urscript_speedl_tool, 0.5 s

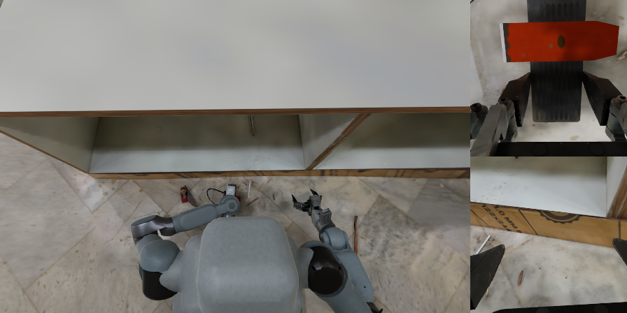R 348 1200 243, -23 58 78, 96 2 27, 101. L -13 1354 204, 1 99 17, 100 0 -7, 50. Camera 1428, 1 94 34, 100 -1 0

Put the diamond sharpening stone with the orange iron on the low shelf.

speedl(in_tool([0.000, 0.000, 0.000, 0.00, 0.00, 0.00]), a=5) # right
rq_move(0) # right
speedl(in_tool([0.188, -0.012, -0.124, 0.00, 0.00, 0.00]), a=5) # left
rq_move(234) # left
